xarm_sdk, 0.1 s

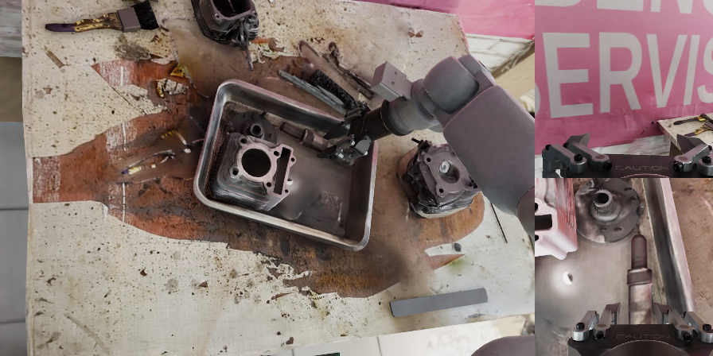R 522 -490 24, 12 23 -97, 88 -47 0, 41. L 419 311 253, 92 -29 -25, -29 -96 1, 101. Camera 146 -2 847, 33 -38 -86, -13 -92 36
right.set_servo_cartesian([521.7, -489.8, 23.7, -179.9, -14.9, 62.1])
right.set_gripper_position(349)
left.set_servo_cartesian([419.0, 311.5, 253.3, 177.4, -75.6, -14.6])
left.set_gripper_position(850)

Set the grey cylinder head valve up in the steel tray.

right.set_servo_cartesian([522.2, -494.5, 54.4, -180.6, -14.0, 62.7])
right.set_gripper_position(355)
